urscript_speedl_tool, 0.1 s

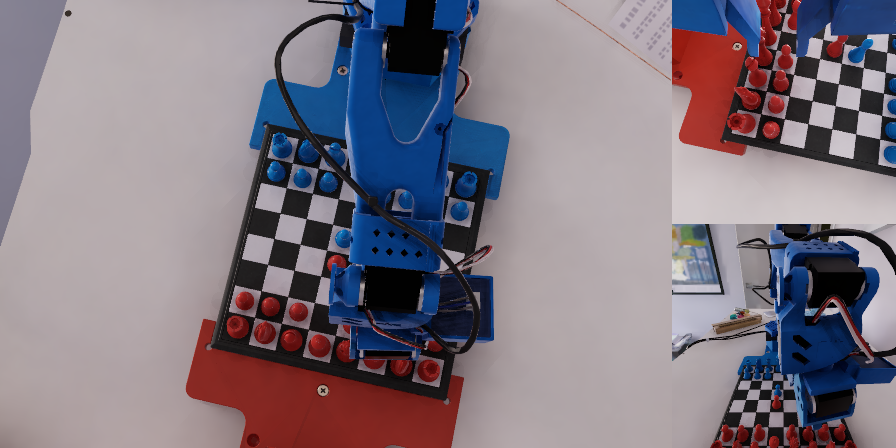R 33 641 76, 1 100 0, 6 0 100, 17. Camera 701, 0 97 23, 100 0 0

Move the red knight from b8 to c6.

speedl(in_tool([-0.027, -0.037, 0.017, -0.07, 0.00, 0.35]), a=5)
rq_move(203)
